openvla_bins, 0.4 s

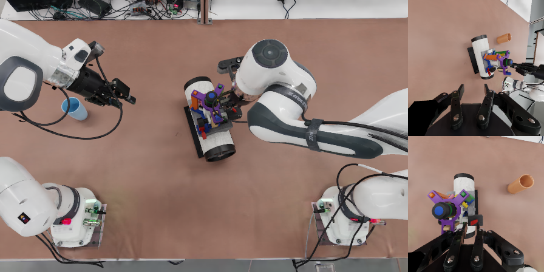R 106 -103 830, -7 18 98, 96 -26 12, 25. L -241 -102 750, 53 29 80, 85 -20 -50, 54. Camera 1038, 0 -35 -94

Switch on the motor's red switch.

136 128 135 127 128 128 75 128 128 128 128 128 128 161
